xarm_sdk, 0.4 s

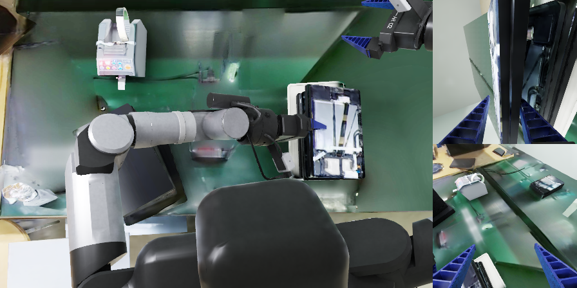R 479 -339 375, 53 63 -57, 77 -64 0, 92. L 280 -263 194, -13 -88 -47, 7 46 -88, 45. Camera 133 22 1122, 16 -2 -99, -15 -99 0
right.set_servo_cartesian([479.3, -339.1, 374.8, 179.8, -55.0, 50.4])
right.set_gripper_position(755)
left.set_servo_cartesian([280.2, -263.4, 193.8, -117.8, 0.0, 171.8])
left.set_gripper_position(371)

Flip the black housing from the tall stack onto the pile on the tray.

right.set_gripper_position(760)
left.set_servo_cartesian([280.4, -255.6, 176.9, -117.8, -0.1, 171.9])
left.set_gripper_position(430)
